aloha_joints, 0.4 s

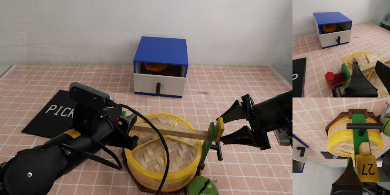R joints -3 84 -55 49 68 76, 277 -166 166, 13 69 -71, -98 18 -1, 55. L joints -47 68 -32 -53 -18 44, 284 75 212, 80 -49 -35, -51 -86 4, 35. Camera 15 33 510, 74 -1 -67, -1 -100 1
[-0.819, 1.179, -0.556, -0.929, -0.311, 0.776, 0.36, -0.059, 1.459, -0.954, 0.852, 1.183, 1.328, 0.55]

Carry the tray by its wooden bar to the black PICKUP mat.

[-0.659, 1.275, -0.791, -0.869, 0.174, 1.010, 0.36, -0.174, 1.358, -0.967, 0.801, 1.260, 1.344, 0.56]
